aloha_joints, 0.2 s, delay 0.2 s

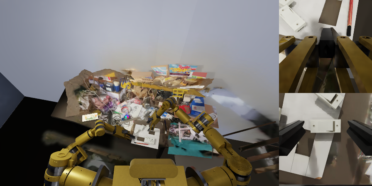R joints -27 81 47 -53 55 91 -49, 475 -48 42, -1 31 -95, 100 5 1, 71. L joints 52 69 -46 -100 -59 74 23, 375 93 23, 2 -67 -75, -100 -3 0, 0. Camera -103 50 1198, 66 -1 -75, 0 -100 1
[0.903, 1.201, -0.798, -1.747, -1.028, 1.292, 0.397, 0.00, -0.464, 1.420, 0.818, -0.922, 0.966, 1.591, -0.853, 0.78]

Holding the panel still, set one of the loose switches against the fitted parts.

[0.909, 1.196, -0.800, -1.744, -1.030, 1.286, 0.404, 0.00, -0.468, 1.427, 0.816, -0.909, 0.960, 1.582, -0.861, 0.78]
